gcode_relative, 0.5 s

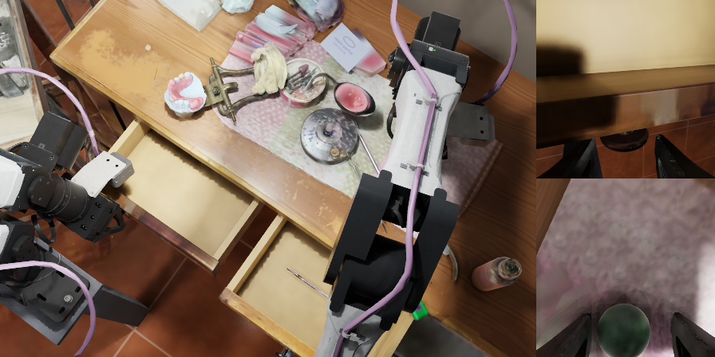R 489 -151 20, 12 -26 -96, -86 -51 3, 50. L 124 198 -50, 16 -30 -94, -1 -95 31, 39. Camera 92 -133 887, 24 16 -96, 56 -83 0

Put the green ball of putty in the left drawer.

T1 G91 G1 X-0.7 Y0.0 Z-0.3 A0.0 B0.0 C0.0 S47.4
T2 G91 G1 X0.0 Y0.0 Z0.0 A0.0 B0.0 C0.0 S38.1
